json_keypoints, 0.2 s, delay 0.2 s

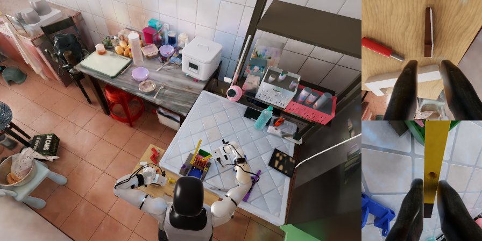R 388 -184 143, 32 22 -92, 79 47 38, 14. L 196 219 57, 1 9 -100, -98 18 1, 25. Camera -139 36 1199, 57 3 -82, 8 -100 2
{"right": {"points": [349.8, -210.5, 253.8, 374.2, -191.8, 136.5, 401.2, -175.8, 149.6]}, "left": {"points": [194.9, 208.3, 176.0, 173.6, 223.3, 56.7, 217.7, 215.4, 56.3]}}

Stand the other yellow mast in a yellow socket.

{"right": {"points": [346.6, -221.8, 256.2, 369.8, -182.8, 144.7, 388.2, -179.3, 151.5]}, "left": {"points": [195.3, 208.6, 176.1, 173.5, 223.7, 56.9, 218.5, 215.6, 56.3]}}
